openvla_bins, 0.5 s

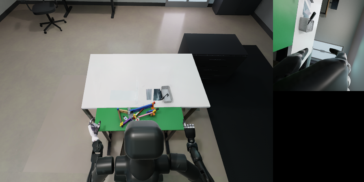R 390 254 1132, -17 -73 66, -22 -63 -75, 48, tips 2 82 169, 2 147 186, -10 96 122, -27 101 119, -48 106 117. L -330 241 1138, 46 -88 10, -86 -41 31, 55, tips -5 90 166, -4 161 173, 7 110 114, 24 113 115, 42 111 114. Camera 1249, 1 -56 -83

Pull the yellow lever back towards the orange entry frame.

done
